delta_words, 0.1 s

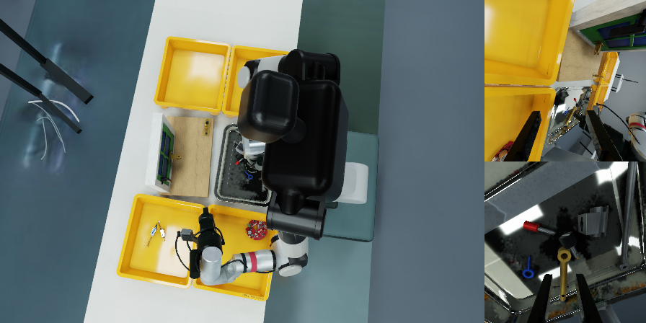R 61 1417 288, 0 100 0, 59 0 81, 28. L -137 1312 49, -13 71 69, -14 -70 70, 63. Camera 1457, 0 98 20, 100 0 0

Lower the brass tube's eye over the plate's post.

R right 1 down 9 near 1 open 1 L right 0 close 1
